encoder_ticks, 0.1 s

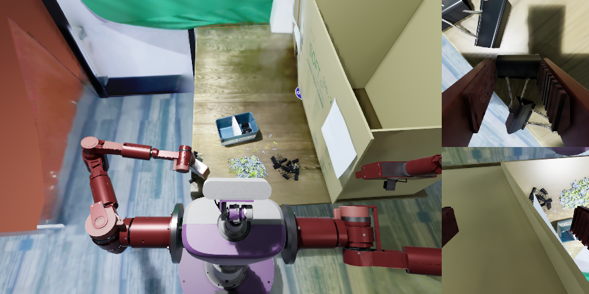R joints 109 22 -45 -115 136 114 -135, 186 -472 443, 31 5 -95, -2 100 5, 92. L joints 8 62 12 -119 -70 76 -59, 385 158 24, 11 -8 -99, -58 -82 0, 31. Camera -181 38 1262, 50 0 -87, 0 -100 0
3284,2295,1535,735,3591,3343,516,92,2137,2756,2181,700,1257,2911,1377,31

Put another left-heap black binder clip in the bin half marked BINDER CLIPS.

3284,2295,1535,735,3591,3343,516,92,2116,2766,2162,704,1226,2924,1381,17
